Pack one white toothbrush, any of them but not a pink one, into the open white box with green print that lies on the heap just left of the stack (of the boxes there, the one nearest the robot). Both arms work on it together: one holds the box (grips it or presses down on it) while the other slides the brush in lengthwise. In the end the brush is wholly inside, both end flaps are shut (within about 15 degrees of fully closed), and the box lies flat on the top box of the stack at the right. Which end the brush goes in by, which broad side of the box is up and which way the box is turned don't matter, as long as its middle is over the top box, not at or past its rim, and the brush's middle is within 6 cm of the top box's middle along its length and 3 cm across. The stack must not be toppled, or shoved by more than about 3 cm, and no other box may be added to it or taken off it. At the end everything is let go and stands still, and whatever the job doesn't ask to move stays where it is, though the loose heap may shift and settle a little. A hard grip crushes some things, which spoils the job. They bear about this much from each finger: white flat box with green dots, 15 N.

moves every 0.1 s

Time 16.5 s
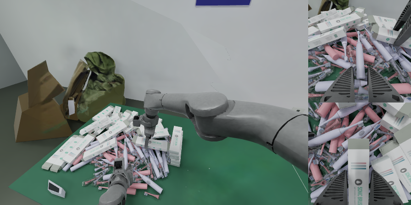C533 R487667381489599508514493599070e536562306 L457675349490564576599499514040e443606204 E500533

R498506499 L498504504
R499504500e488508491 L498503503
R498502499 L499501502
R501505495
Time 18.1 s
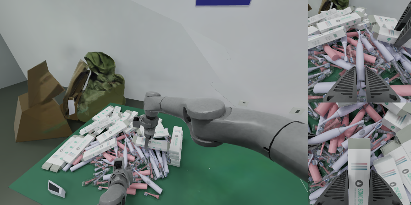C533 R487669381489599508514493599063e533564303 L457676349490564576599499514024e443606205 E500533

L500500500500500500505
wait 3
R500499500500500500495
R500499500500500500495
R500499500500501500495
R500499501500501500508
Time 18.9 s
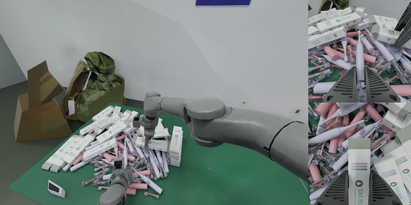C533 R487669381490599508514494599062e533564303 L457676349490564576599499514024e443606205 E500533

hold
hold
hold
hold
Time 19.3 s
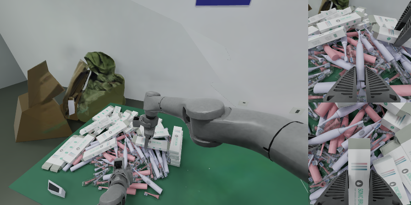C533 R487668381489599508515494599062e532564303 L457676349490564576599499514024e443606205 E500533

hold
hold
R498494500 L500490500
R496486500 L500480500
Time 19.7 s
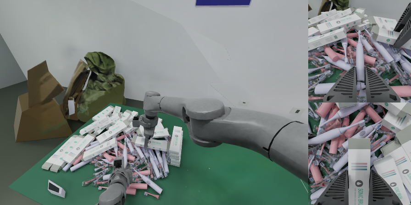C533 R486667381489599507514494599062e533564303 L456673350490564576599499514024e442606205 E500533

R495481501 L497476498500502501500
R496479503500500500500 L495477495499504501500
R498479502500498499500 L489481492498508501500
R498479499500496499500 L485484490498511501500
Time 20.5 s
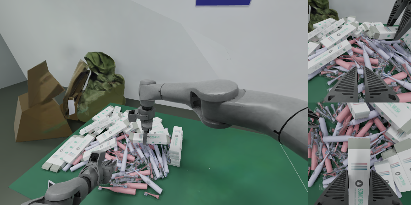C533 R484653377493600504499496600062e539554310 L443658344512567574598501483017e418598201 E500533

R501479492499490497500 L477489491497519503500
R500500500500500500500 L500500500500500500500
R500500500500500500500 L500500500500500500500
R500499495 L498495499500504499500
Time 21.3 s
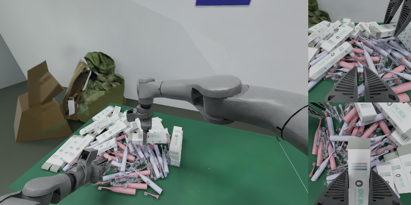C533 R484650374495600502493498600062e541552311 L439656343519567571596502472017e408593202 E500533

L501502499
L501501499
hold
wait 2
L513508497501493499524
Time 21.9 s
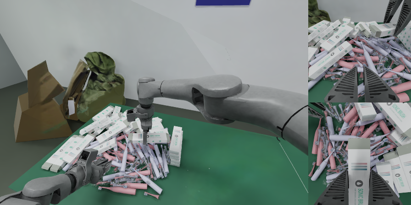C533 R484650375495600502493497600062e541552311 L441657343518568572596502474023e409593201 E500533

L525515495503487498524
L518511496503488498513
L515512495503488499500
L520517494503485499500
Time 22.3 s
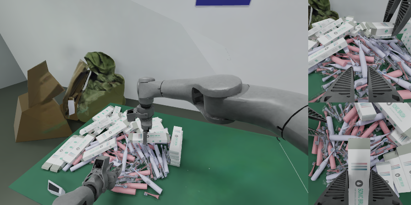C533 R484650375495600502493497600062e541552311 L451662341507564577600501490040e423598196 E500533

L516514495502488498500
L506517502501492499500
L502521508501495500500
L502516508501496501500
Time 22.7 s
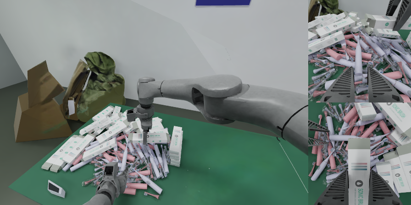C533 R484650375495600502493497600062e541552311 L456670341501563578600498500040e432600195 E500533

L498512510
L497511510
L495509510
L496507509
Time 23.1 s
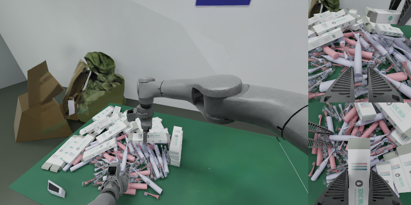C533 R484650375495600502493497600062e541552311 L456675344500563578600499501040e433602198 E500533

L496506508
L496502505
L496501504
L496502505
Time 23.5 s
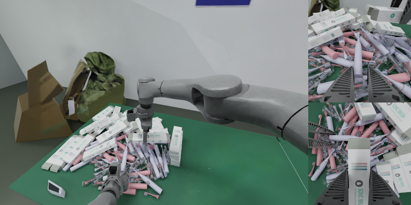C533 R484650375495600502493497600062e541552311 L456676345499562578600499501040e433603200 E500533

L496504505
L497503505
L497503505
L497503504
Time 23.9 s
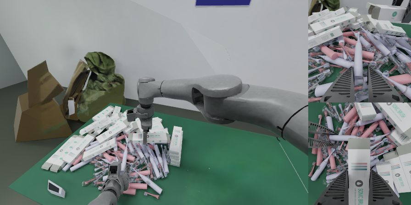C533 R484650375495600502493497600062e541552311 L456677347499562578600499502040e433604201 E500533

L497502502
L497502501
L497501501
L497501500
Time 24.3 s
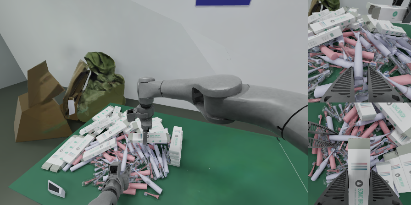C533 R484650375495600502493497600062e541552311 L456678347499562579600499502040e434604201 E500533

L497501500
L497501500
L497501500
L498501500
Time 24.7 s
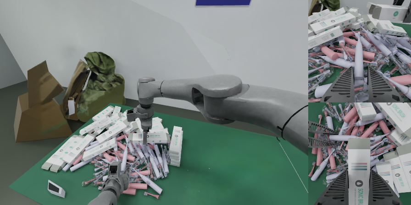C533 R484650375495600502493497600062e541552311 L455678347499562578600499502040e434604201 E500533

hold
hold
hold
L498501500500500500491
L497501500500500500491
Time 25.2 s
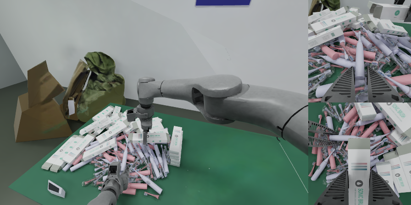C533 R484650375495600502493497600062e541552311 L455678347499562578600500502034e433604201 E500533

L498500500500500499481
L501499500500501499487
L502499500500501500491
L502499500500500500491
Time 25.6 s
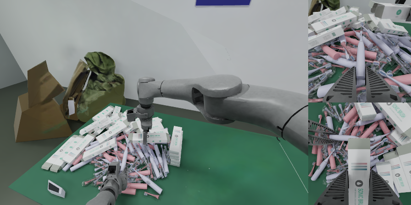C533 R484650375495600502493497600062e541552311 L454678347499562578600500502027e433604201 E500533

L502499500500500499491
L502499500
hold
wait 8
R500492497500497499500 L499489500
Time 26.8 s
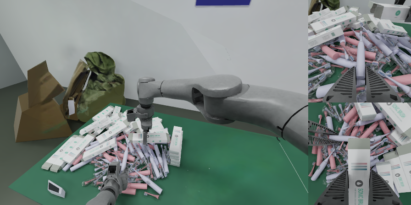C533 R484650374495600502492497600062e541551311 L455677347500562578600499501027e433604201 E500533

R501484495500493497500 L499478500
R502480495500492496500 L496475499500502501490
R501479497500491497500 L492477497500504501490
R499487498500494498500 L485479494499509501490
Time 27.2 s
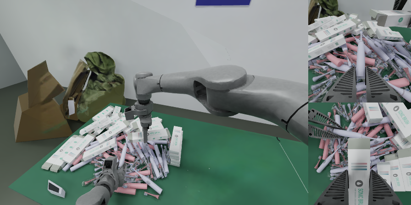C533 R485643372499600501483498598062e542546312 L452667347503562578600499497027e428601200 E500533

R500495501 L480482491499512501490
L475483491499516502490
Re501492502 L473485491498519502490
Re501491502 L472486493498519503490
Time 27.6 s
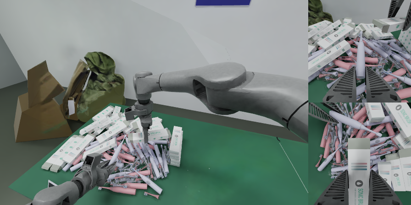C533 R485643372500600501482499598062e542545313 L441660344520564575597500474027e411593199 E500533

R497496503 L473489494498519502490
R500500500 L473490496499519502490
L472490499499519503490
L473490501498519502490
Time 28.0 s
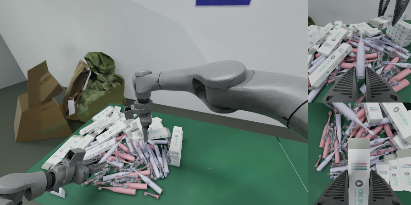C533 R485642372500600502481498598062e542544313 L431655342539566565586500448027e394581204 E500533

L472489504499519502490
L473487508500519502490
L474486510499519502490
L474485513500519503490
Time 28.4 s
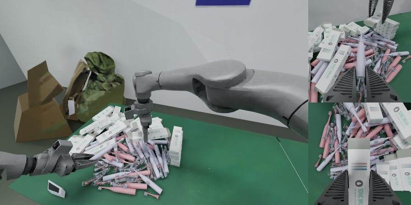C533 R485642372500600502481498598062e542543313 L422651344554568550568500427027e383571218 E500533

L476485516500518503490
Re500494501 L479485519500518502490
Re500493501 L480483523501518502490
R498497502 L483482528502517503490e493470566
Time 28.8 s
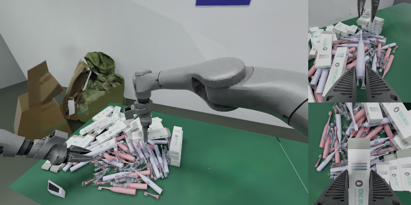C533 R485642373500600502481498598062e542542313 L418649347565569531545497411027e379564239 E500533

L487482531502515502490e499475564
L483480528503510503490
L491480529504507502490
L497488522503506501490
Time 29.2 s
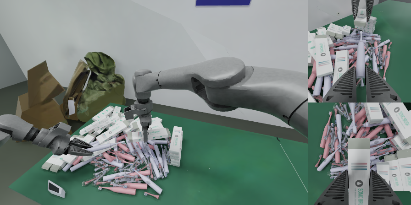C533 R485642372500600502481498598062e541542313 L416647353568571519530497405027e379556259 E500533

L494485523504505501490
L495486520503504501490
L495485520503503501490
L497487518503502501490
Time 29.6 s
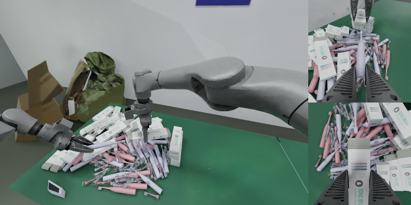C533 R485642372500600502481498598062e541542313 L415646357569571515525497403027e381550271 E500533

L497488517503502501490
L499493511502503500490
L499490515503503500490
L499488516504502500490
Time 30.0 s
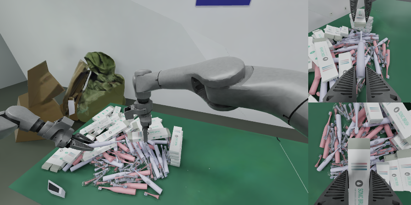C533 R485642372500600502481498598062e541542313 L415645359569571513521498402027e384546278 E500533

L500489513503501500490
L500495505
L500496504
L499499502
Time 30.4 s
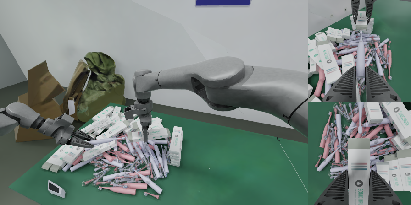C533 R485642372500600502481498598062e541542313 L415643361569571514520499402027e384545280 E500533

hold
hold
hold
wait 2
L506498499500499501490
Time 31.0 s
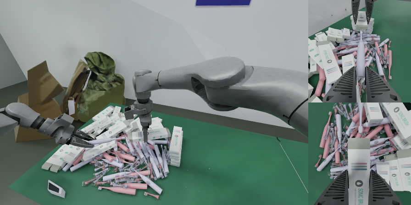C533 R485642372500600502481498598062e541542313 L416643361569571514520500402027e384544279 E500533

L512496497500498502490
L512498496499498502490
L511501496
L512502499
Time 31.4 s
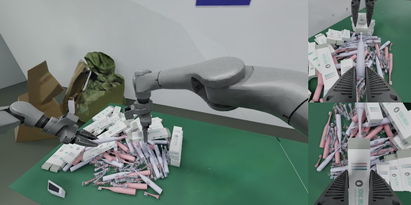C533 R485642372500600502481498598062e541542313 L422642361568572515522500402027e381541275 E500533

L513502501
L514502501
L514501501
L514502502
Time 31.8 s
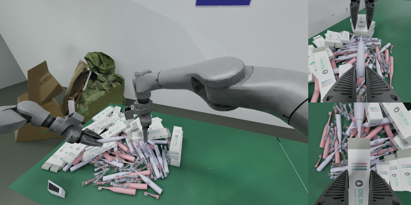C533 R485642372500600502481498598062e541542313 L428641362568572515522500403027e381540274 E500533

L515502503
L524502504500500502490
L532501505
L534500506
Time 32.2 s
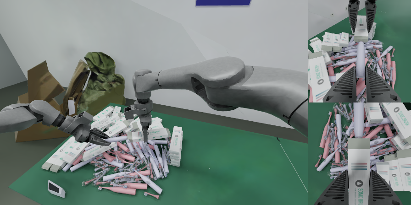C533 R485642372500600502481498598062e541542313 L438642364567573515523500403027e381540274 E500533

L534500507
L536500507
L536500507500500501490
L524500505
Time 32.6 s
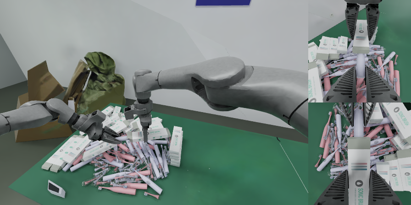C533 R485642372500600502481498598062e541542313 L452642366567573515523500403027e382541277 E500533

L525500505
L530500508
L525500505
L518500504
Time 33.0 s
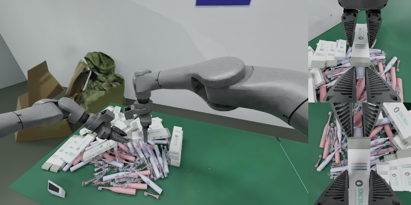C533 R485642372500600502481498598062e541542313 L462642368566573515523499403027e384543279 E500533

L517500505
L511499503500500501514
L503500501500500501506
L499500502
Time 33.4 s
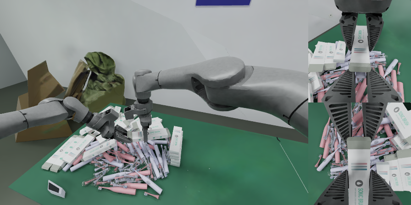C533 R485642372500600502481498598062e541542313 L466642368566573515523499403033e385544281 E500533

hold
hold
L498500501
L499500501
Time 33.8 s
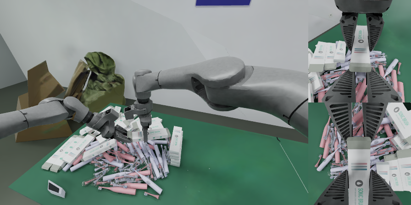C533 R485642372500600502481498598062e541542313 L465642369566574515523499403032e385544281 E500533

L491500499501501499500
L483500497501502497500
L477501494500503496500
L477501493500502495500
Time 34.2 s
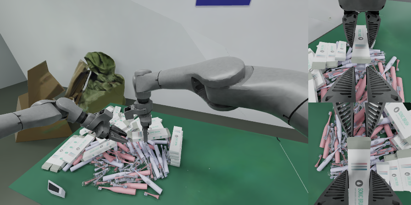C533 R485642372500600502481498598062e541542313 L459641368569571514520500402032e384544280 E500533

L487501496500501497476
L496502497500500499476
L501500498500500500493
L501500498
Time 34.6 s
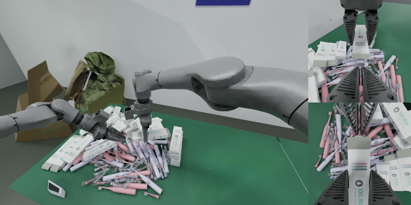C533 R485642372500600502481498598062e541542313 L457641367570570514519500402006e384544279 E500533

hold
hold
hold
L508500501
L514500502
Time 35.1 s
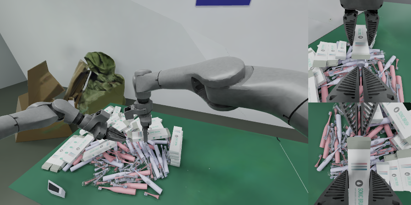C533 R485642372500600502481498598062e541542313 L458641368570570514520500402007e384544279 E500533

L514500502
L512500502
L511499502
L509499502
